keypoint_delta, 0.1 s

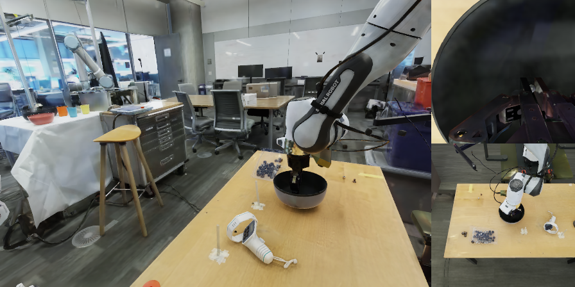R 272 440 668, 3 100 2, -47 3 -88, 9. Camera 469, -2 33 94, 100 5 0

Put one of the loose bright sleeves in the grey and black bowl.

R495504502491501486499500503
